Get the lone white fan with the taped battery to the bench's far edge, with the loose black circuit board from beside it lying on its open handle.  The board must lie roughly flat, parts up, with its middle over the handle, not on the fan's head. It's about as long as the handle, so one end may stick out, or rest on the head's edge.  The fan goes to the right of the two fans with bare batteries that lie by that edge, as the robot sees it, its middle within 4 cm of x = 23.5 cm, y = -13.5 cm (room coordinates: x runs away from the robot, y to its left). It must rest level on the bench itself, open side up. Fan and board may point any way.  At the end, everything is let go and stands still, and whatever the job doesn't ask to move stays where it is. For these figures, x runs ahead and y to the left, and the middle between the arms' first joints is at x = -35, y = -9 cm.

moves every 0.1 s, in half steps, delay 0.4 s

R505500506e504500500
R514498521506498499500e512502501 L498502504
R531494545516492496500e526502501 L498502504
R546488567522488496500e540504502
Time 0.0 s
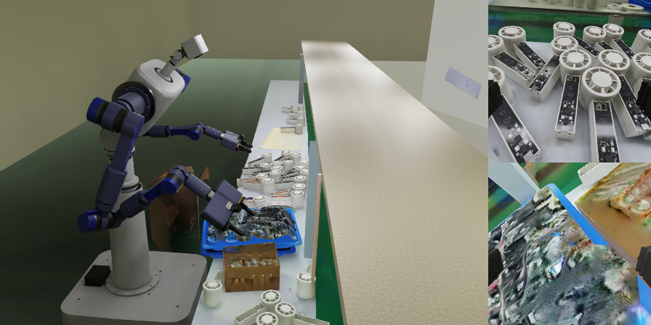C520 R504682587578562492458543420082e378688610 L511685800592536488489495401082e356667817

R556480590526486495500e552504500
R563468614530482495500e564502501
R565460636532476495500e574500500
R563450656532472496500e584496499
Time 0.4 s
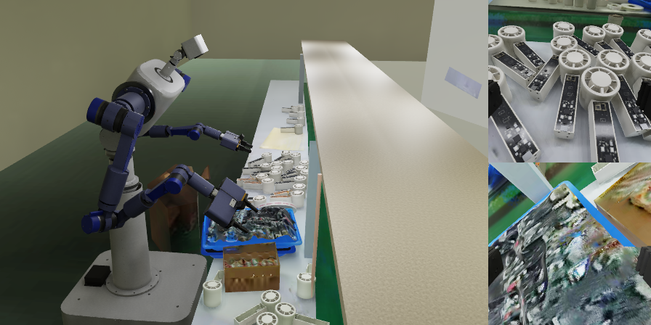C520 R508680593580561499462548421082e382688610 L511685800592536488489495401082e356667817

R553440671532468498500e595490500
R540432685528464501500e600484499
R523430695525460505500e606476496
R504430697519456508500e610468494
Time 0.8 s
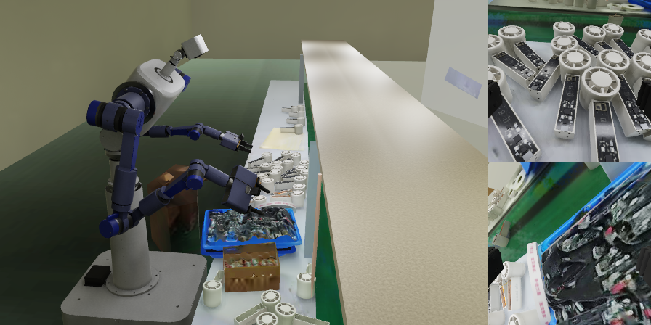C520 R521673619580555523475566429082e397688609 L511685800592537488489495401082e356667817

R481436695513456509500e610460494
R460448685503456512500e608454492
R440468672494456515500e610444490
R428488651486460516500e605436488
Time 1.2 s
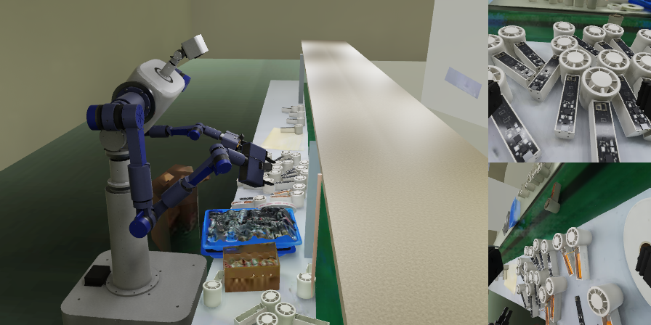C520 R528657664565549558492580441082e421683609 L511685800592537488489495401082e356667817

R421510625477464515500e599430487
R422532595471468513500e595424485
R429552564463476512500e589418486
R441568535457482511500e583412487
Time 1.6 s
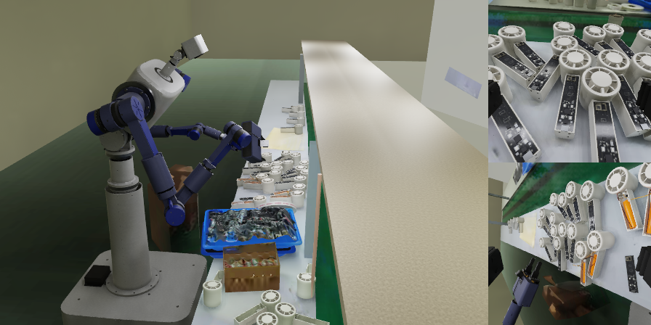C520 R517650700538556574502579439082e443672607 L511685800592537488489495401082e356667817

R456576505455488509500e575410486
R475580477454496505500e567410485
R493578454454502501500e557410486
R509574437453506497500e549412487
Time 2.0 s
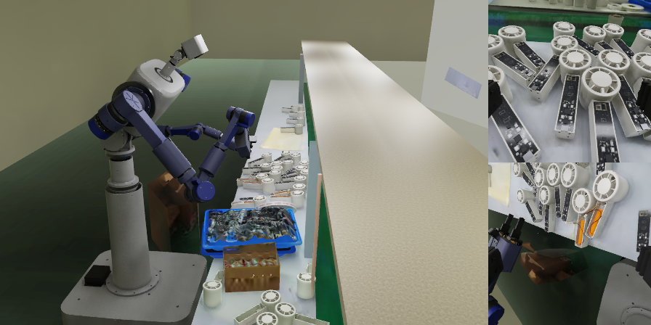C520 R503658715520573565507565424082e460658605 L511685800592537488489495401082e356667817

R522564425455508495500e541414489
R531550420461512494500e535422488
R537538419467514494500e527430489
R538528425471512493500e519440492
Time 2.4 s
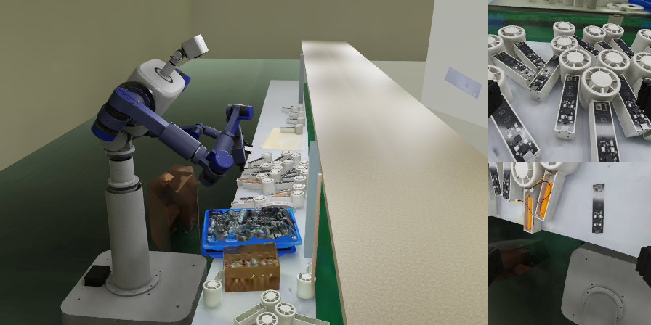C520 R498674709516591537506537407082e473639602 L511685800592537488489495401082e356667817

R533520438477510492500e515452494
R525512453483508494500e510466497
R517506472490506497500e506480497
R507504489e502494500
